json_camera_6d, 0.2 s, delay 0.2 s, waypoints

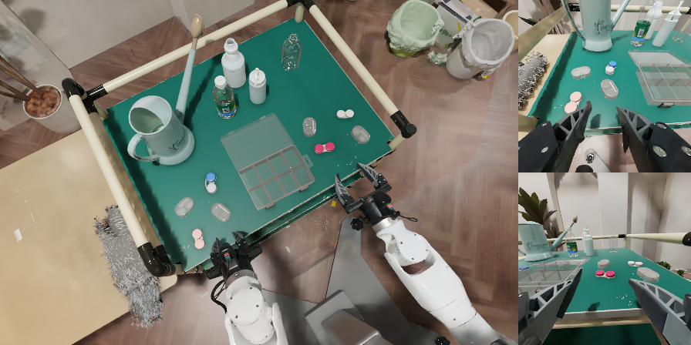R 261 -1 915, -49 -80 36, 87 -45 20, 86. L -88 183 849, -29 -44 85, 90 -43 8, 42. Camera 940, -1 -28 -96
{"right": {"position": [0.261, -0.001, 0.915], "rotation": [-0.003, -0.408, -0.913, 0.873, -0.446, 0.196], "gripper": 0.086}, "left": {"position": [-0.088, 0.183, 0.849], "rotation": [-0.331, -0.789, -0.517, 0.898, -0.432, 0.084], "gripper": 0.042}}

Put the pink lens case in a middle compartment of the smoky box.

{"right": {"position": [0.261, -0.001, 0.915], "rotation": [-0.003, -0.408, -0.913, 0.873, -0.446, 0.196], "gripper": 0.086}, "left": {"position": [-0.153, 0.212, 0.855], "rotation": [-0.394, -0.783, -0.481, 0.842, -0.517, 0.152], "gripper": 0.041}}
